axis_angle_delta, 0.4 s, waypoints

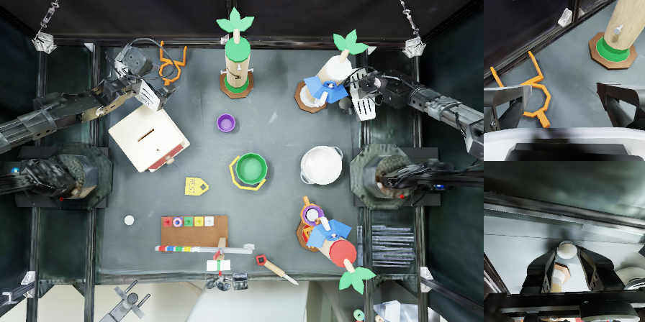R 237 -363 13, 0 0 -100, -98 -18 0, 37. L 276 183 121, 54 -57 -62, -70 -72 6, 71. Camera 2 -3 852, 6 -3 -100, 0 -100 3

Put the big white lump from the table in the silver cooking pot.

right position: -0.1 0.1 3.9; rotation: -0.46 0.89 -0.05 0.3; gripper: 2.6
left position: 0.0 0.0 0.1; rotation: -0.67 -0.74 -0.04 0.1
